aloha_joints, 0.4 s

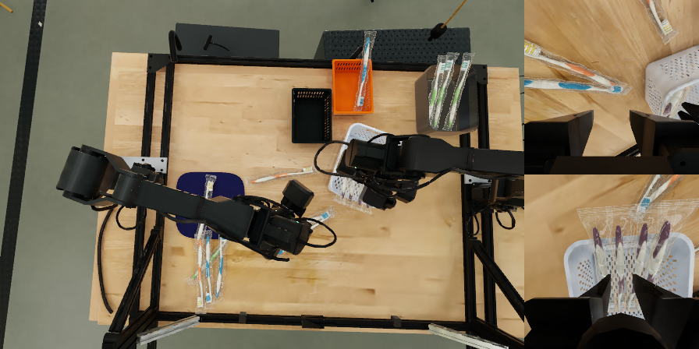R joints -8 106 79 -61 -12 -76, 18 -112 95, -19 6 -98, 38 92 -1, 26. L joints -15 93 60 -24 -11 21, -78 67 124, 4 -57 -82, 83 -44 34, 39. Camera -48 154 873, 10 0 -100, 3 -100 0
[-0.268, 1.628, 1.050, -0.421, -0.197, 0.361, 0.48, -0.144, 1.855, 1.382, -1.060, -0.207, -1.319, 0.33]

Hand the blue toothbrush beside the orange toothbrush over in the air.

[-0.301, 1.818, 1.289, -0.675, -0.144, 0.976, 0.47, -0.145, 1.855, 1.382, -1.061, -0.207, -1.320, 0.32]
